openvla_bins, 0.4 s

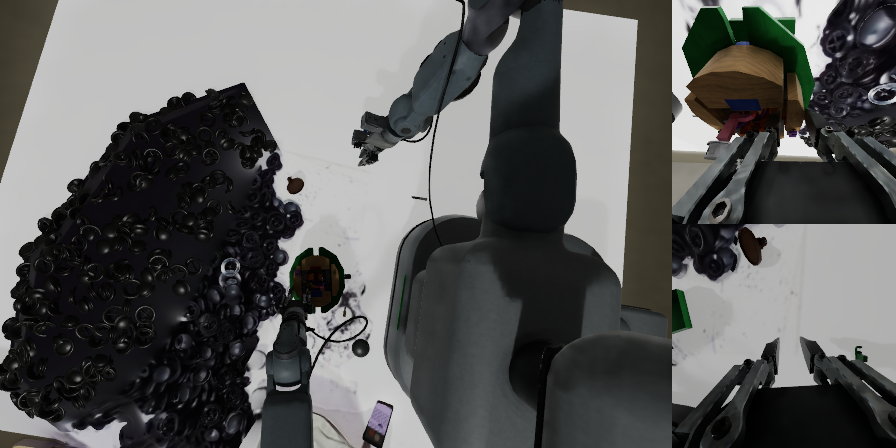R 82 -215 1094, -33 22 92, 14 -95 27, 30. L -114 193 986, -3 -40 92, -100 6 -1, 30. Camera 1187, 0 -12 -99

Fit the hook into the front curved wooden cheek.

152 93 144 137 131 131 76 128 128 128 128 128 128 75
